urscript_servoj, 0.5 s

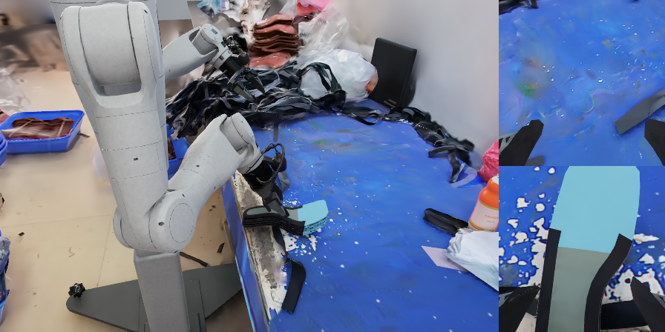R joints -87 -69 36 -111 71 25 -82, 334 -53 76, 52 -11 -84, -16 -99 2, 76. L joints 106 -63 -130 -108 12 29 -79, 375 375 231, 64 -40 -66, -59 -81 -9, 80. Camera 75 -765 683, 19 82 -54, 97 -23 0
servoj([-1.5244, -1.2072, 0.6331, -1.9349, 1.2316, 0.4333, -1.4355]) # right
rq_move(20) # right
servoj([1.8564, -1.1062, -2.2647, -1.8804, 0.2041, 0.5064, -1.3752]) # left
rq_move(6) # left

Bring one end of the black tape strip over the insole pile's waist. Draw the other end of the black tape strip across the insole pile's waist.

servoj([-1.6237, -0.5134, 0.8659, -2.2527, 1.3791, 0.8089, -0.8439]) # right
rq_move(34) # right
servoj([1.5389, -0.7523, -1.6185, -1.6319, 0.2789, 0.2910, -1.4240]) # left
rq_move(34) # left
